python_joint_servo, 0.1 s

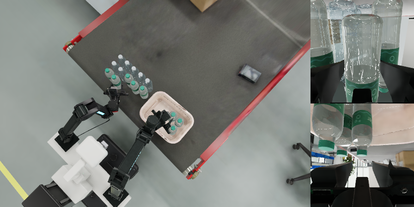R joints 16 111 85 -5 22 13, 555 -150 237, 85 -14 -51, 16 99 -1, 44. L joints -13 135 53 81 -54 -2, 485 281 104, 74 67 -5, -67 74 0, 57. Camera 345 -237 1488, 16 16 -97, 71 -71 0
right.servo_j([0.282, 1.937, 1.489, -0.092, 0.383, 0.234])
right.gripper.move(0.044)
left.servo_j([-0.223, 2.358, 0.919, 1.412, -0.950, -0.034])
left.gripper.move(0.057)

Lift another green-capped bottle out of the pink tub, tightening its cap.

right.servo_j([0.280, 1.944, 1.472, -0.061, 0.386, 0.231])
right.gripper.move(0.045)
left.servo_j([-0.219, 2.377, 0.916, 1.415, -0.954, -0.032])
left.gripper.move(0.017)
